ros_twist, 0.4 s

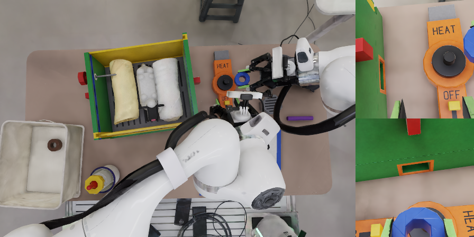R 618 -216 137, 1 82 -58, 100 -2 0, 49. L 538 -155 173, 65 5 -76, 6 -100 -1, 56. Camera 451 -5 845, 6 1 -100, -2 -100 -1

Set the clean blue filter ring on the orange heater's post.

right_twist: {linear: {x: 0.025, y: 0.043, z: -0.042}, angular: {x: 0.28, y: -0.02, z: 0.01}}
right_gripper: {position: 0.009}
left_twist: {linear: {x: -0.051, y: -0.045, z: -0.090}, angular: {x: 0.00, y: -0.09, z: 0.01}}
left_gripper: {position: 0.042}
